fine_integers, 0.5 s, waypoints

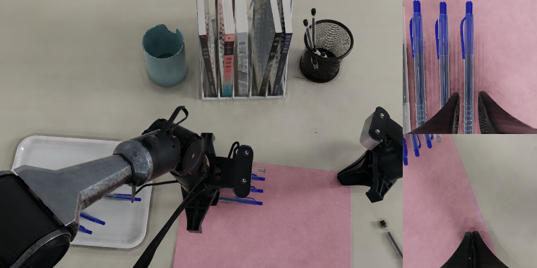R 288 -242 15, -5 69 -72, 80 -40 -44, 0. L 251 -1 25, -1 -23 -97, -99 13 -2, 17. Camera 3 -4 853, 40 2 -92, 1 -100 -2
28766,-24173,1458,-21463,-11080,-3787,0,25147,-139,2481,19547,-22345,2450,1724

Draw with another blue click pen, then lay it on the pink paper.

28758,-24405,1063,-21571,-11104,-3680,0,24743,258,2281,19508,-22295,2204,1640
